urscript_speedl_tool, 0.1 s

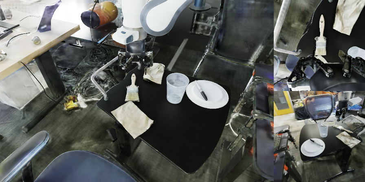R -12 459 596, -1 100 -5, 100 1 -1, 82. Camera 566, -1 69 72, 100 2 0

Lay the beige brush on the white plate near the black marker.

speedl(in_tool([-0.003, -0.012, 0.031, -0.01, 0.04, 0.00]), a=5)
rq_move(17)
